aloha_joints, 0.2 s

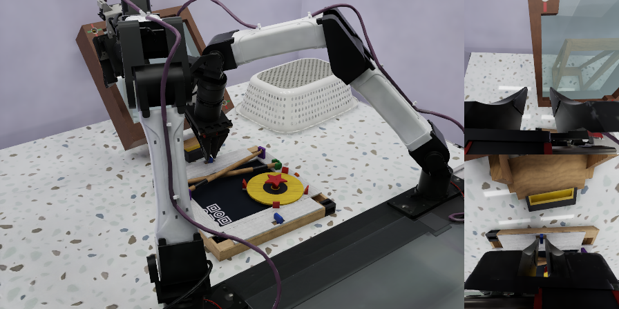R joints 45 134 119 -61 15 47, 364 25 52, 33 -3 -94, -8 -100 0, 15. L joints -22 115 103 -21 -20 -13, 546 149 202, 85 4 -52, 5 -100 0, 51. Camera -515 570 654, 71 -49 -51, -57 -82 0
[-0.383, 2.010, 1.799, -0.365, -0.356, -0.226, 0.59, 0.790, 2.347, 2.084, -1.073, 0.262, 0.823, 0.18]

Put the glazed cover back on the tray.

[-0.383, 2.010, 1.799, -0.365, -0.356, -0.226, 0.61, 0.782, 2.331, 2.146, -1.114, 0.259, 0.791, 0.22]
